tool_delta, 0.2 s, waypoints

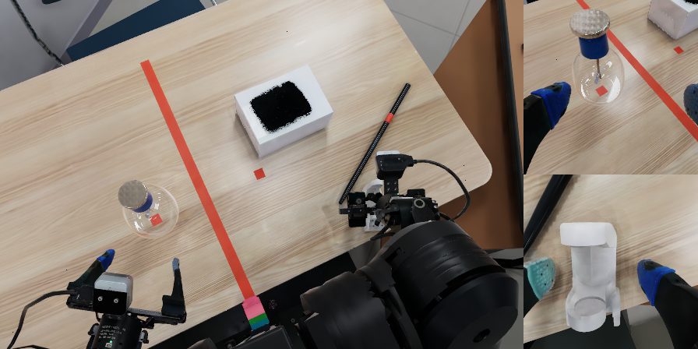R 215 856 210, -3 94 34, 100 1 5, 66. L -179 708 89, 12 38 92, 99 0 -13, 93. Camera 872, 0 95 30, 100 0 0

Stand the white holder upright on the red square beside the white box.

R500500500500500500460 L500500500500500500501
